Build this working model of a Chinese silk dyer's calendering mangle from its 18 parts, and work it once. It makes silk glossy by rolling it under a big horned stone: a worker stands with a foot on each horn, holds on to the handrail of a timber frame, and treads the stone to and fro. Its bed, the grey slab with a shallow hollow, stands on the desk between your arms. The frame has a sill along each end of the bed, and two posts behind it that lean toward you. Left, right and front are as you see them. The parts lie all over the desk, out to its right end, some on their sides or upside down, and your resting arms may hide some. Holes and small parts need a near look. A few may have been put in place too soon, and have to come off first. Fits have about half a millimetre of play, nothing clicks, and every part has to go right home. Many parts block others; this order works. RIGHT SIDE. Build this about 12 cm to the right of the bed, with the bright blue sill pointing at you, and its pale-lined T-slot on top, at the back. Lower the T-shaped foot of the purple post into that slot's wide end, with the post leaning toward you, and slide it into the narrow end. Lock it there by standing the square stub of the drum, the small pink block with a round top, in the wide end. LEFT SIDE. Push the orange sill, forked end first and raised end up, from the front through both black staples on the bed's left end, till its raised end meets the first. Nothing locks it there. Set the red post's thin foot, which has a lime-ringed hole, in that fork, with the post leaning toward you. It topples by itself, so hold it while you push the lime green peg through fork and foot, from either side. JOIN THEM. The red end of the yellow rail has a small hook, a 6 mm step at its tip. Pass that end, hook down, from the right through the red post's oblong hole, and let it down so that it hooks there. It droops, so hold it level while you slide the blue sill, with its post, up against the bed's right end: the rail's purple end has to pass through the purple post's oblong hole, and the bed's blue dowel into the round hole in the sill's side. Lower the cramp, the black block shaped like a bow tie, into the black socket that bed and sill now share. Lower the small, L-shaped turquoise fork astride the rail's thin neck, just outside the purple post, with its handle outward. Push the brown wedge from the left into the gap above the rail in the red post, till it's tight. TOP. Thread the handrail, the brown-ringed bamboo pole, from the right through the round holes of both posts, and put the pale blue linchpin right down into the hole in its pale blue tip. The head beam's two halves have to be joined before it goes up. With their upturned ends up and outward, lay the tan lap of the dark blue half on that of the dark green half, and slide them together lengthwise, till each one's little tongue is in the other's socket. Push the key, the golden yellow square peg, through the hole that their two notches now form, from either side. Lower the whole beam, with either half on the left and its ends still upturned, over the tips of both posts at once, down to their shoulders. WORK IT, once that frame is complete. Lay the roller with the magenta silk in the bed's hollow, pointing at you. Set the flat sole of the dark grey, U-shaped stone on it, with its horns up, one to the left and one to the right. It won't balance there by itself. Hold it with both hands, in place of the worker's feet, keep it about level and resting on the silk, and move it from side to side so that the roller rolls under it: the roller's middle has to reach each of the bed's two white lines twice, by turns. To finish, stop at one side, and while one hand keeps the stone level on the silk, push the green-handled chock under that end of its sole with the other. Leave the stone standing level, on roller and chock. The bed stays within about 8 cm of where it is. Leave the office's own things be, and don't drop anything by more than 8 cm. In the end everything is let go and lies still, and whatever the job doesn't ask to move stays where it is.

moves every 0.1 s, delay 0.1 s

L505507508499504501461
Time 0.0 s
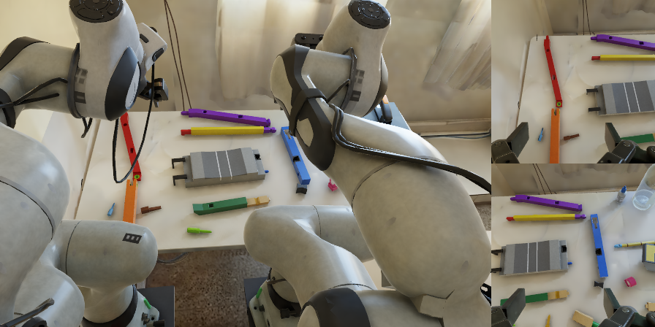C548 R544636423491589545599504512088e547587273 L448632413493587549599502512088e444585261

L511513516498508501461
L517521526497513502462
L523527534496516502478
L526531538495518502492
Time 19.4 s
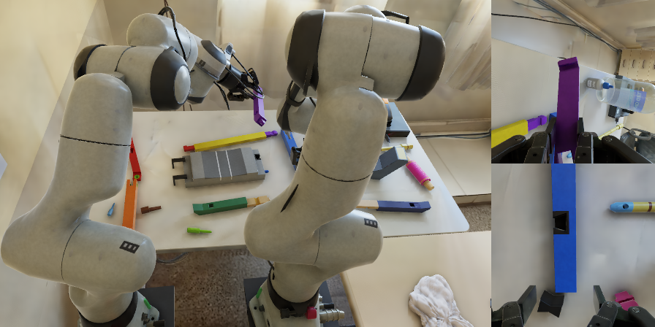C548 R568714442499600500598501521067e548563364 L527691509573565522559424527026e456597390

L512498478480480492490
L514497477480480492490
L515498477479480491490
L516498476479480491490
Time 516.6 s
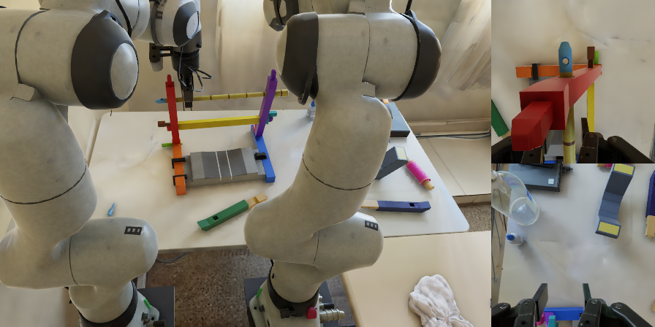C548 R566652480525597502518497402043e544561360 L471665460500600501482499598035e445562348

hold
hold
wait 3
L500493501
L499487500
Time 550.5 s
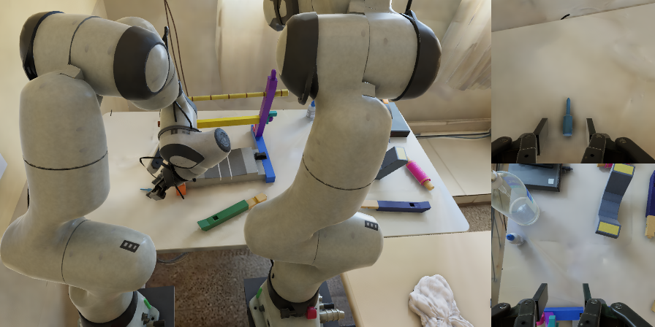C548 R566652480525597502518497402043e544561360 L442726423437577512517498598048e451572367

L499496499
L499495499
L499495499
L499495499
L499495499
L499495499
L499495499
L499495499
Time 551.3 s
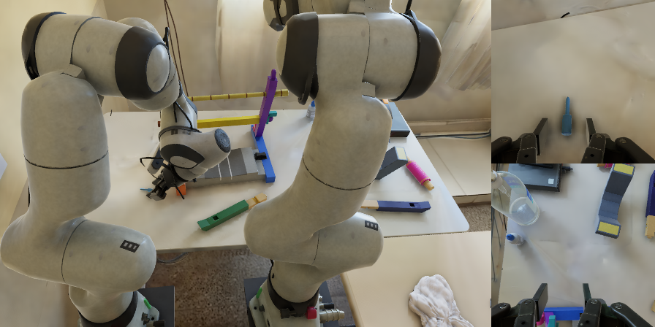C548 R566652480525597502518497402043e544561360 L442727424437577512517498599048e451572368

L499496498
L498497497
L498499496
L499500496
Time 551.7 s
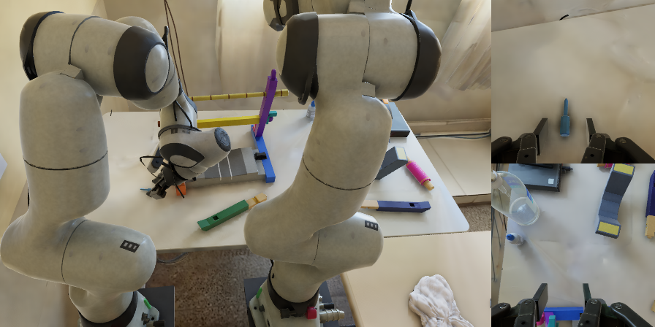C548 R566652480525597502518497402043e544561360 L442726424437577513517497598048e451572367

L499500498
hold
hold
L500500501500500499460
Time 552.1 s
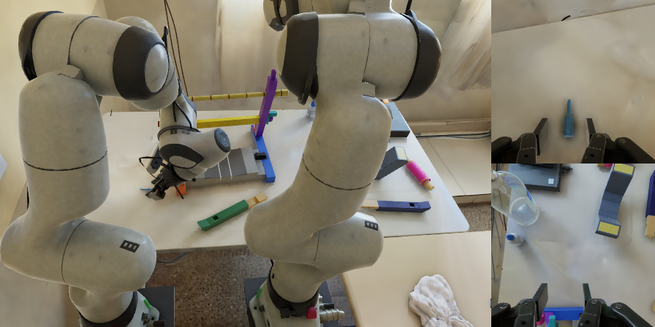C548 R566652480525597502518497402043e544561360 L441726423437577513517498598048e451572366

L500500501500500499460
L500500500500500499460
L500501500500500499469
L500501500500500499483
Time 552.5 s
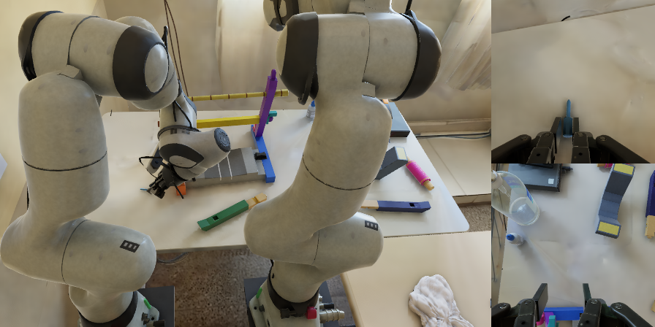C548 R566652480525597502518497402043e544561360 L441725423437577513517498598013e451571366

L500501500500500499490
L500501500500500499490
L501501500500500499490
hold
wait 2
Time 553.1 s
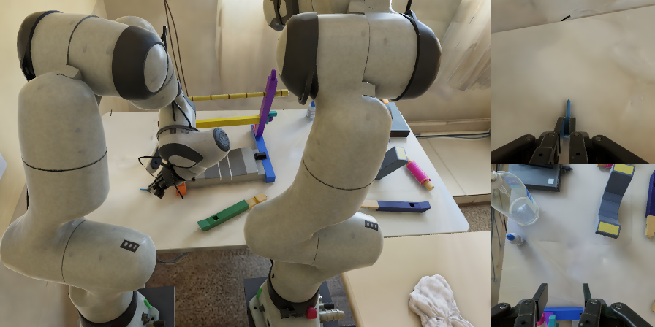C548 R566652480525597502518497402043e544561360 L441725423437577513517497599010e451571366

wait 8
R485500497500500504500 L500498500
R470500494500500509500 L500495500
R470499494500500509500 L500494500
R465498490500499510500 L500480500500499499490
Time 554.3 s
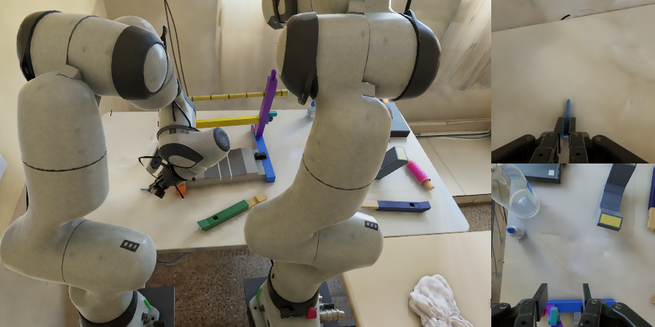C548 R562652480520598502518498402043e544561360 L442725423438577513517497598010e451571365

R461497487500499511500 L500465500500498497490
R467497487500499509500 L500464499500498497490
R464497485500499510500 L503457499501495491490
R460499483499499511500 L507454498502492485490
